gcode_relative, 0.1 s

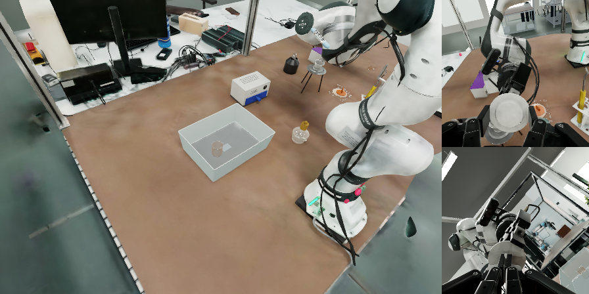R 413 53 321, -5 91 41, 66 34 -67, 4. L 411 74 330, 3 -90 -43, -98 4 -17, 55. Camera -57 1133 788, 48 -45 -76, -62 -78 7

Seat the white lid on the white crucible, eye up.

T1 G91 G1 X0.0 Y0.0 Z0.0 A0.0 B0.0 C0.0 S0.0
T2 G91 G1 X0.0 Y0.0 Z0.0 A0.0 B0.0 C0.0 S21.3
